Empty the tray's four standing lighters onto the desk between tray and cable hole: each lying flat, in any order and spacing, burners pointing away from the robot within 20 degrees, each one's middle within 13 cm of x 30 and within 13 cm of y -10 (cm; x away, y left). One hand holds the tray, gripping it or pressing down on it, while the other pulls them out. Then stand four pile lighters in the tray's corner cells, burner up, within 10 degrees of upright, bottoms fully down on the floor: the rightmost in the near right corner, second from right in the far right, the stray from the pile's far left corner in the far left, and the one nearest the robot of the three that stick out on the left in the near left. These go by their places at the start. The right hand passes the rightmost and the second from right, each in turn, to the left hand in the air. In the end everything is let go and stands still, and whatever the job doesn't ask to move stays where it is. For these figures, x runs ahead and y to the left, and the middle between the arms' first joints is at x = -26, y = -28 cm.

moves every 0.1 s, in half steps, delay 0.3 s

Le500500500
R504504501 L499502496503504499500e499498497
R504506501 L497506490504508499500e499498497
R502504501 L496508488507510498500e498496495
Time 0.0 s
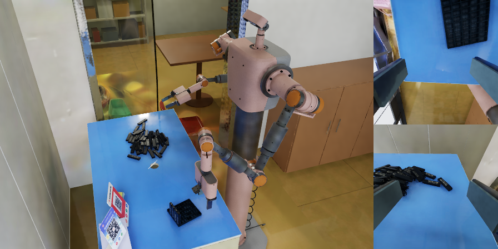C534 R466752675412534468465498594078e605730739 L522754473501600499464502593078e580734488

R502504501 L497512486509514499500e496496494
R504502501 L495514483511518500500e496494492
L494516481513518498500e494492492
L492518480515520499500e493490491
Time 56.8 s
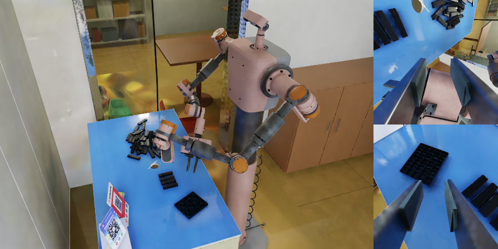C534 R500760528478576439407502536025e507721655 L485733537511569571490429570029e555703476

R364520653525518494500e473510565
R374516678525518490500e474506572
R356514759535516485500e469508604
R391508697523518489500e478504579
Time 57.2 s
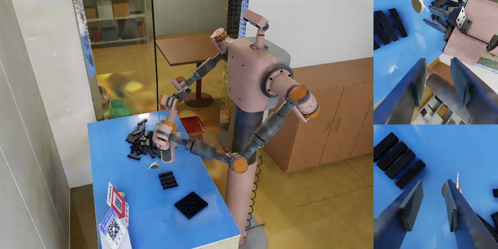C534 R460767566471589464413492549025e500724671 L485733537511569571490429570029e555703476

R416496697520514486500e482500579
R422488763525512477500e481498601
R441490693516514485500e486496576
R464480676512512483500e490494571
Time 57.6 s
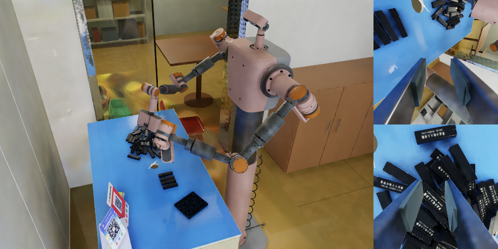C534 R441769606479596482415491551025e495725687 L485733537511569571490429570029e555703476

R477470711514508478500e491490584
R481460725512514479500e492486593
R496464664505510485500e498488571
R502478596501506490500e500492542
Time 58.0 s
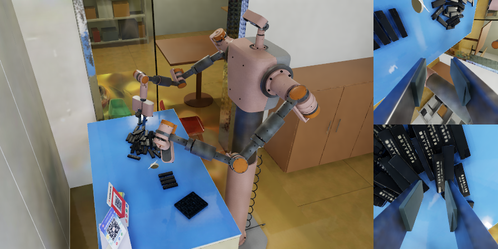C534 R430765652492600497418495557025e493724702 L485733537511569571490429570029e555703476

R501492539e500496517
R499498508
hold
hold
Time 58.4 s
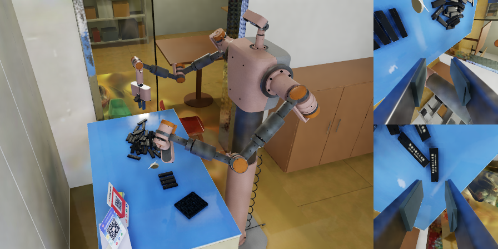C534 R430760674499600499421500561025e493722713 L485733537511569571490429570029e555703476

hold
R502522494
R501544490500498500500
R503554492
R504554495
R503552497
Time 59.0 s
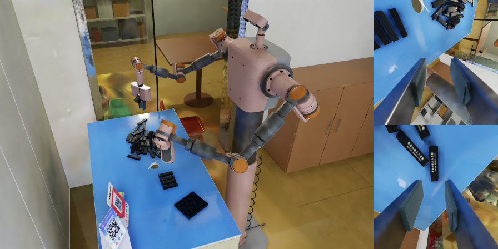C534 R430764673500600499420500561025e494723713 L485733537511569571490429570029e555703476

R503546497
R501532496
R501526496500498500500
R501524498
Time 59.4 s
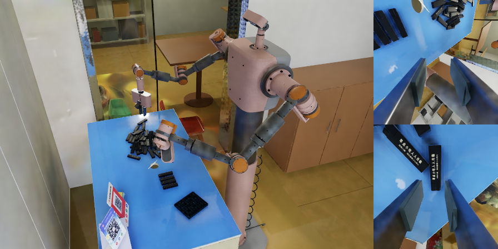C534 R430774673500600499420500560025e497726713 L485733537511569571490429570029e555703476

R503522499
R501518498
R500514500
R500510500
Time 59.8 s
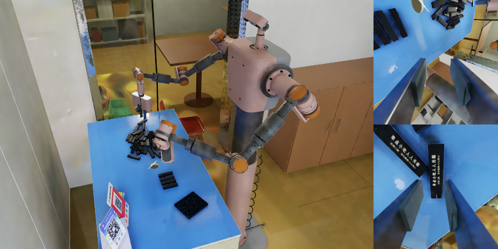C534 R431778672500600499420500560025e498728713 L485733537511569571490429570029e555703476

R500512500
R500512500
R500512500
R500508500
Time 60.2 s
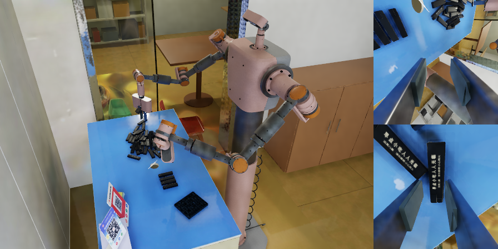C534 R431781672500600499420500560025e499728713 L485733537511569571490429570029e555703476

hold
hold
hold
hold
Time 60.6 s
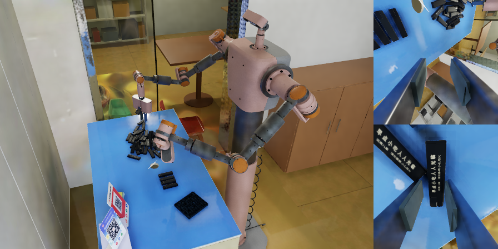C534 R431783672500600499420500560025e499729713 L485733537511569571490429570029e555703476

R495496502
R489492507499502502500
R492494506
R497498501
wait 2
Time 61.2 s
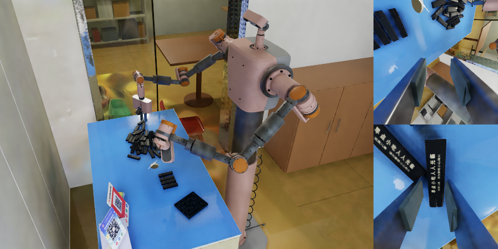C534 R431783672500600499420500560025e499729713 L485733537511569571490429570029e555703476

R499498502
R499496504
hold
hold
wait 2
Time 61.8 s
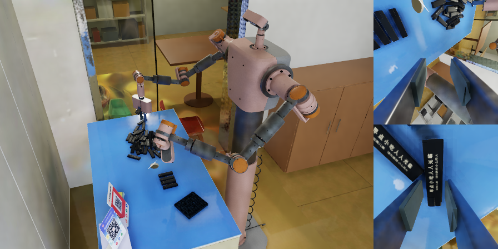C534 R430782673499600499420500560025e499729713 L485733537511569571490429570029e555703476

R502506501
R504512501501500498500
R504516499
R505518498
R503514499
R502512501
R500506500500500500475
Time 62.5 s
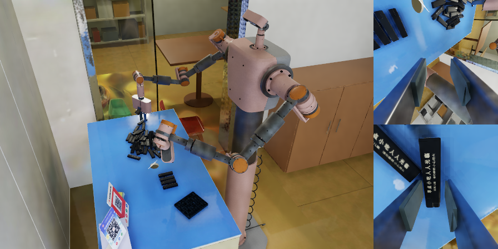C534 R430784673500600499420500560025e499729713 L485733537511569571490429570029e555703476

R501504498500498500475
R501502498500498500483
R500500500500500500483
R500500500500500500483
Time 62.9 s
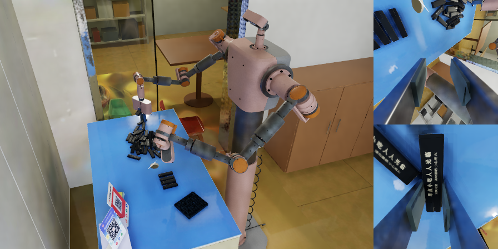C534 R430785673499600499420500560018e500729713 L485733537511569571490429570029e555703476

R498478499
R494456500500504500490
R496452499498518493490
R499456497498530489490
R501458498497534486490
